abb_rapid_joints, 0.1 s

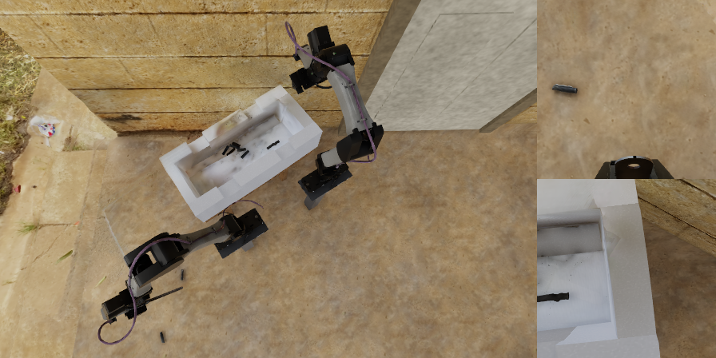R joints -13 74 89 -79 -5 -10, 270 -261 749, 45 -3 -89, -4 -100 1, 87. L joints 93 131 70 5 0 5, -24 705 401, -3 55 -84, 100 -2 -5, 11. Camera -211 201 1585, 27 -17 -95, -54 -84 0
T_ROB_R: MoveAbsJ [-13.4,73.9,88.7,-78.7,-4.5,-10.1], vmax, fine, tool0;
T_ROB_R: g_MoveTo 87.1;
T_ROB_L: MoveAbsJ [92.6,131.3,69.5,5.0,-0.4,4.6], vmax, fine, tool0;
T_ROB_L: g_MoveTo 10.9;

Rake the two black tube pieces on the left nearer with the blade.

T_ROB_R: g_MoveTo 87.5;
T_ROB_L: MoveAbsJ [92.4,137.7,69.2,23.5,-1.6,9.8], vmax, fine, tool0;
T_ROB_L: g_MoveTo 0.0;
